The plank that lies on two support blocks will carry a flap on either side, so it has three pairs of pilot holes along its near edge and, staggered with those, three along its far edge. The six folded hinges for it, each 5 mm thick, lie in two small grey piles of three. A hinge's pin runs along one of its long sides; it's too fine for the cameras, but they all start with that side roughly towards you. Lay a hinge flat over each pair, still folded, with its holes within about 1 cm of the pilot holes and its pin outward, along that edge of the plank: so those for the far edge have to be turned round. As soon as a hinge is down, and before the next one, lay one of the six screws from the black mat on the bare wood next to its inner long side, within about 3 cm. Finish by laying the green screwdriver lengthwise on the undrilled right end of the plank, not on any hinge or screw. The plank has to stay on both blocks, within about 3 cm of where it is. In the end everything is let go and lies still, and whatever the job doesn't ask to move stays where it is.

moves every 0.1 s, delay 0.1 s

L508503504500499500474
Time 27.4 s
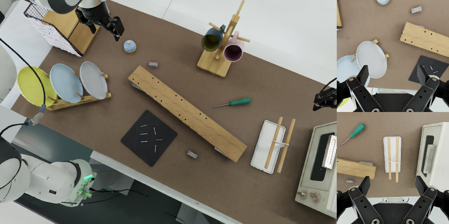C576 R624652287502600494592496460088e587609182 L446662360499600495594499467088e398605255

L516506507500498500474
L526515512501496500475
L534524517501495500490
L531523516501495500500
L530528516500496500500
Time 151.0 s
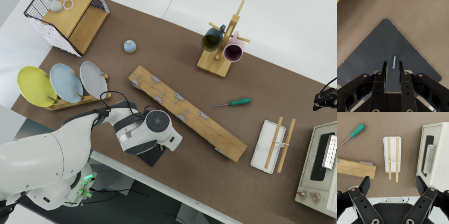C576 R624652287502600494592496460088e587609182 L493737278499600498513498401023e404604239

L494513496502509499500
L497513497502507499500
L499513497502504499500
L500514498502503499500
L501514498
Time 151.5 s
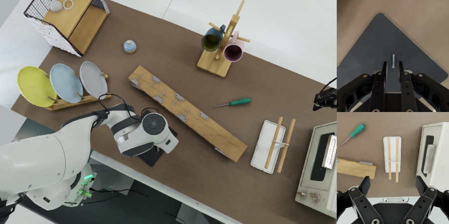C576 R624652287502600494592496460088e587609182 L491740277500600499505499400023e404604239

L502515499
L502515499
L502514500
L502512500
L502510500
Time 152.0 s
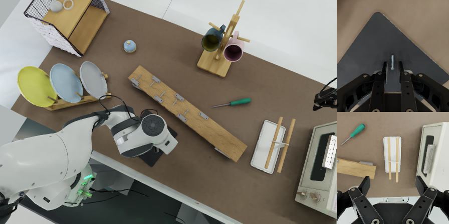C576 R624652287502600494592496460088e587609182 L490742277500600498505498400023e405604239

L502509501
L502508501
L502507500
L501506500
L500503501
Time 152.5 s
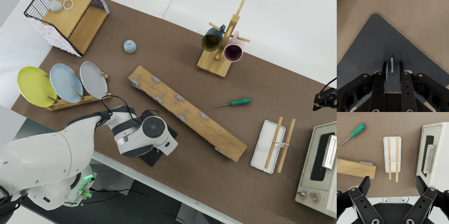C576 R624652287502600494592496460088e587609182 L491744277500600500502500400023e406605241

hold
hold
hold
hold
hold
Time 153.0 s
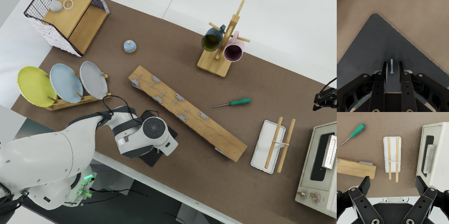C576 R624652287502600494592496460088e587609182 L491744277500600500503500400023e406605241

hold
L500500501500500500478
L500500501500500500478
L500498501500500500478
L500496499499500500494
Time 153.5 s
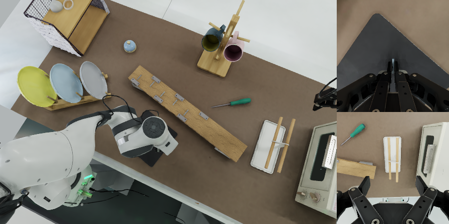C576 R624652287502600494592496460088e587609182 L491744278500600500504500400005e406605241

L501489498499496500500
L501482498499492500500
L507470500499486500500
L511458501499481500498
L524449505500478500498
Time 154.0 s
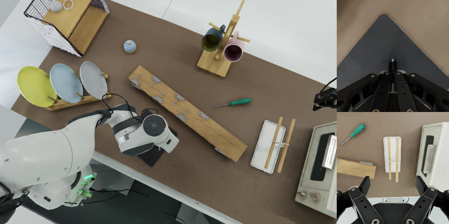C576 R624652287502600494592496460088e587609182 L492742279500600500512500401003e406605241

L535445509500477500498
L541453510499480500498
L543463512499482501498
L544474513498484501498
L534487507497489501498
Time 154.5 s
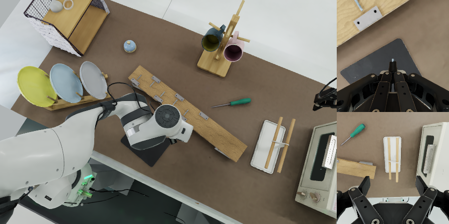C576 R624652287502600494592496460088e587609182 L504726285501600503539502408003e406605241

L537494507496490501498
L540496508496489502498
L545493510497488502498
L537493506497491502498
L540494506497489501498
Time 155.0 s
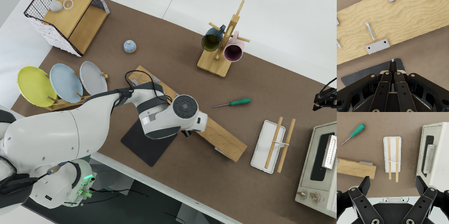C576 R624652287502600494592496460088e587609182 L516724292501600502553501415003e413608252

L542496506497486501498
L537495503498488502498
L537497503498486502498
L534499503498485502498
L529499503498487502498
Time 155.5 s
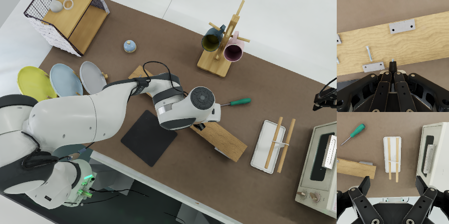C576 R624652287502600494592496460088e587609182 L529724297502600501569499428003e421614262

L525500502499489502498
L522500501499491502498
L520500499499492502498
L515498497499495502498
L511499495
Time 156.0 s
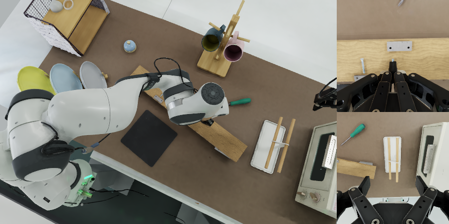C576 R624652287502600494592496460088e587609182 L536727300502600500578499437003e426618267

L507500494
L506501494
L505499494
L506500494
L506500494
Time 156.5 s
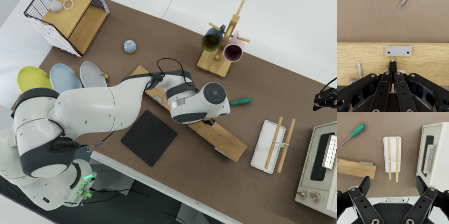C576 R624652287502600494592496460088e587609182 L537729300501600499579499439003e428620268

L506499494
L507498494
L507497494
L507497494
L507497494
L507497494
L506497494
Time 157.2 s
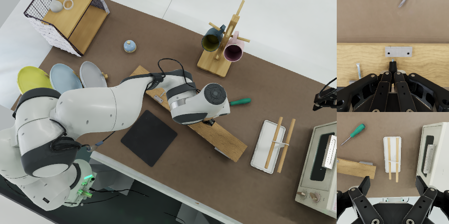C576 R624652287502600494592496460088e587609182 L537730300501600500579499438003e429621268

L504497495
L501497497
L498497500
L497498501
L497498501
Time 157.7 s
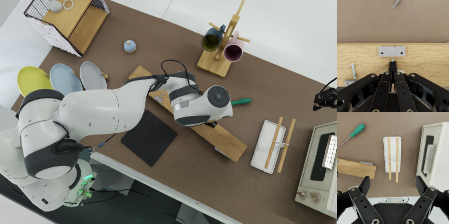C576 R624652287502600494592496460088e587609182 L539730299500600500578500438003e430621268

L498499500
L498499499
L499499499
L499499499
L499499499
L499499499
L499499499
L499499499
L499499499
L499499499
R494502507500503500467 L499499499500500500520
R489504514500506500467 L499498499500501500520
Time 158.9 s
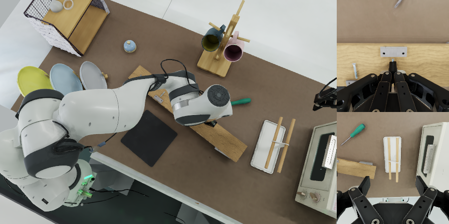C576 R624652287502600494592496460087e587609182 L538730299500600500579500438003e430621268

R481511524501510500468 L499496498500501500520
R475519533501512500482 L499494498500501500508
R479519532501511500500 L499493499
R480525532501510500500 L497488500
R482528532501511500500 L496484500
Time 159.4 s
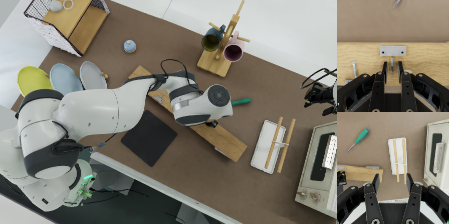C576 R617656293502600494587495450055e586610185 L539729298500600499579500438022e430621268

R481531533501511500500 L494481500
R480535532501512500500 L489475499
R479539531501512500500 L485471499
R480540529501512499500 L480469498
R481541526501512499500 L471468497501501500540
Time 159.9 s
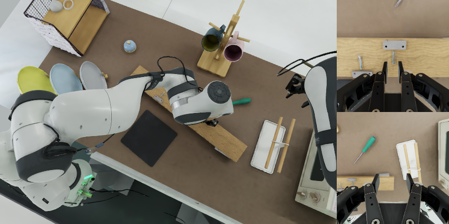C576 R610668304501600495579496439055e586613191 L537722298500600499579499439022e427618265

R482542525501512499500 L462468496501501500540
R483542523501512499500 L455469495502501500540
R489530517501508499500 L463478497502501500540
R490531516501508499500 L460480496503501500539
R490533517501509499500 L457482495502502501526
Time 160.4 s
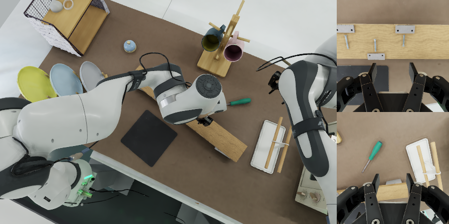C576 R604682311501600496571496430055e586615196 L527711297501600498579498439068e418611258

R488539519501511499500 L453481494502502501514
R490531515501508499500 L462486496
R490534515501508499500 L459485496
R490536516501509499500 L456485495
R489541517501511499500 L450484495
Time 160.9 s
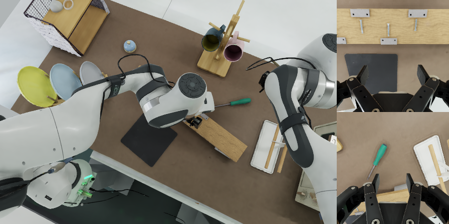C576 R599695317500600497562497422055e586618200 L514704295500600498579499438088e409606246

R492532513500508499500 L459488498
R493535513500508499500 L457487498
R494537514501509498500 L454487497
R493543515501511498500 L449486497
R495534511501508498500 L459489499
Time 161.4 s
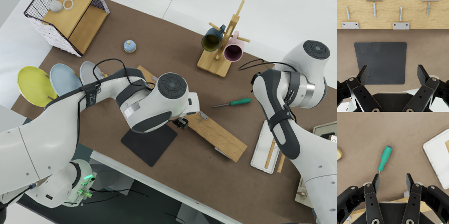C576 R596707320499600497555498416055e586621204 L502700293499600498578499438088e401604236

R496537510501509498500 L457489499
R497538510501511498500 L455489497
R499532509501511498500 L460491497
R499534508501512498500 L460491497
R499532508501512498500 L462491497
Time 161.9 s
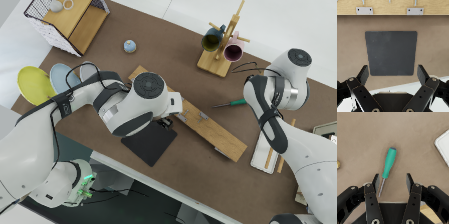C576 R593720323499600498544499410055e586624208 L489696292499600498578500438088e393604225

R500526506501511498500 L468493498e475505477
R500524505501511498500 L471494498e476505480
R500521505501511498500 L475496498
R500519504501511499500 L478497497
R500517504501510499500 L481497496
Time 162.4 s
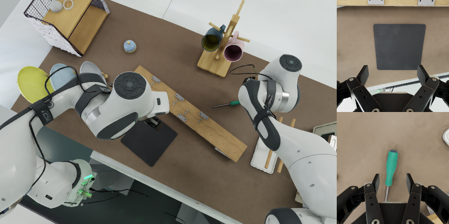C576 R593729324499600499532499405055e585627211 L479693291499600499579500438088e387605218

R500515504501509499500 L483497496
R500514503501508499500 L484497496
R500511503501506499500 L487498497
R500511503501504499500 L487498497
R500511503 L487498496
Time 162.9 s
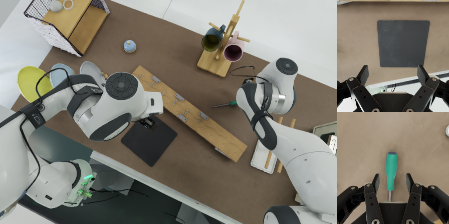C576 R593733324500600499523499403055e585627212 L475692291499600500579501438088e384606215

R499510503 L488498496
R499508503 L490498497
R499506503 L493499497
R500505504 L494499497
R500504504 L495500497
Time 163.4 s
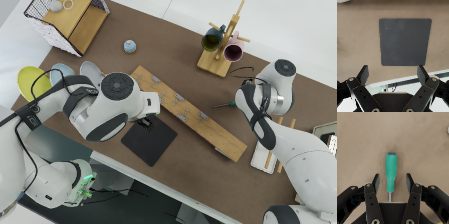C576 R593735324500600500522500403055e585628212 L473692290499600500579501438088e383607213

R500504503 L495500498
R500503502 L496500498
R500502502 L497499499
hold
hold
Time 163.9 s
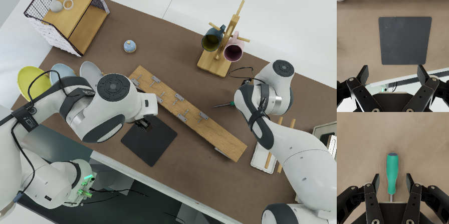C576 R593736325501600500521500402055e585628213 L471692290499600499578500438088e381607213

L502501502
L502501502
L502501502
L502501502
L502501502
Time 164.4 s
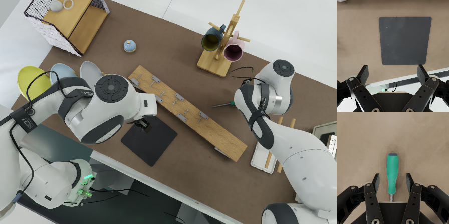C576 R593736325501600500521500402055e585628213 L471692290500600500578500438088e380607212

L501501501
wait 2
R499507500
R499515500
R499519500
R499521501
R499517501
R499511500
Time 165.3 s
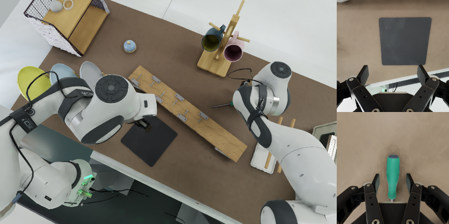C576 R593741325500600500521499402055e585630214 L471692290500600500578500438088e380607212

R499505500
R499502500
hold
hold
R500499499500500500460
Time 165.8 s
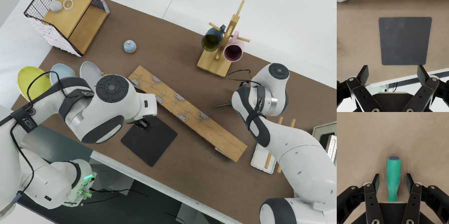C576 R593743326500600499521499402055e585631215 L471692290500600500578500438088e381607212

R500499499500500500460
R500497499500500500460
R500494499500500500460
R500487499500504500474
R499480499500507500474
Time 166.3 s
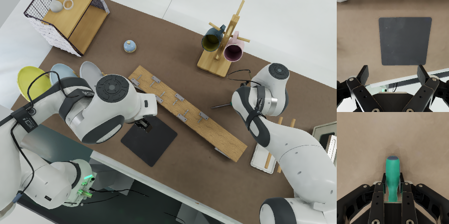C576 R593743326500600500521500402026e585631215 L472692290500600500578500438088e381607212

R498468494500513500474
R497457488499516500490
R492447473499519500490
R488441461499520501490
R484447450499518501490
